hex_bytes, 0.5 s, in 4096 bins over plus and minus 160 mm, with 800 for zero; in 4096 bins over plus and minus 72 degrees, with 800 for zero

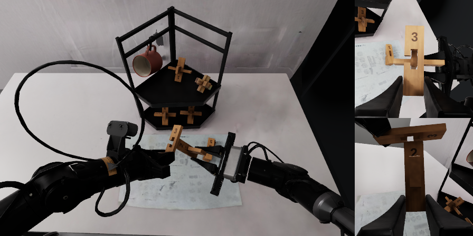R 51 497 223, -90 18 41, 35 -26 90, 24. L -32 433 193, 71 52 48, 71 -56 -43, 24. Camera 715, -1 82 57, 100 1 0

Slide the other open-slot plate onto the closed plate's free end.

7FB800802800800800E277EF82B854800800805E07
